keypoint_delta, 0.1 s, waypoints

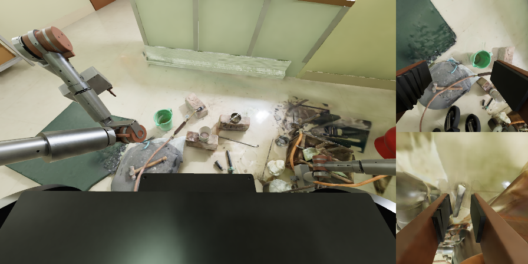R 654 895 134, 25 97 8, 6 -9 99, 24. L -440 465 437, 1 95 30, 78 -19 60, 72. Base. Camera 930, 0 88 48, 100 -1 0

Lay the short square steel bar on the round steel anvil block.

R501504500500499505498501496 L500500501501500498501499498 B500500499
